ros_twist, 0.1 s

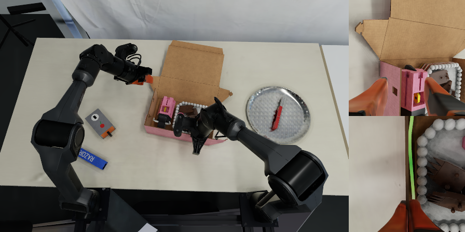R 232 -71 84, 1 15 -99, 98 -19 -2, 3. L 424 117 160, 14 -55 -82, -16 -83 53, 39. Camera -5 -2 885, 37 1 -93, 2 -100 0

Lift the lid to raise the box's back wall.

right_twist: {linear: {x: 0.000, y: 0.000, z: 0.000}, angular: {x: 0.00, y: 0.00, z: 0.00}}
right_gripper: {position: 0.000}
left_twist: {linear: {x: 0.266, y: -0.080, z: -0.097}, angular: {x: -0.57, y: 0.19, z: 0.73}}
left_gripper: {position: 0.040}
